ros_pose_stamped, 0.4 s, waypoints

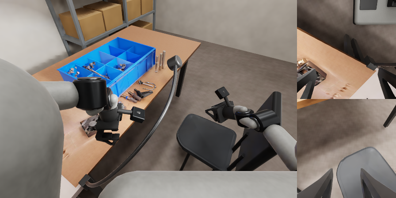R 524 -244 88, 66 40 -64, 52 -86 0, 40. L 342 179 184, -3 -1 -100, -100 -1 3, 89. Base. Camera 63 62 634, 70 -1 -72, 0 -100 1
right_pose: {position: {x: 0.5236, y: -0.2442, z: 0.0876}, orientation: {x: -0.872, y: -0.242, z: -0.410, w: 0.114}}
right_gripper: {position: 0.0396}
left_pose: {position: {x: 0.3422, y: 0.1788, z: 0.1839}, orientation: {x: 0.711, y: -0.703, z: -0.007, w: 0.012}}
left_gripper: {position: 0.0893}
base: {forward: 0.0000, left: 0.0000, turn_left: 0.000}

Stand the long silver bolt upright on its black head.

right_pose: {position: {x: 0.5236, y: -0.2442, z: 0.0876}, orientation: {x: -0.872, y: -0.243, z: -0.410, w: 0.115}}
right_gripper: {position: 0.0399}
left_pose: {position: {x: 0.3419, y: 0.1788, z: 0.1838}, orientation: {x: 0.710, y: -0.704, z: -0.007, w: 0.012}}
left_gripper: {position: 0.0899}
base: {forward: 0.0105, left: -0.0102, turn_left: 0.040}
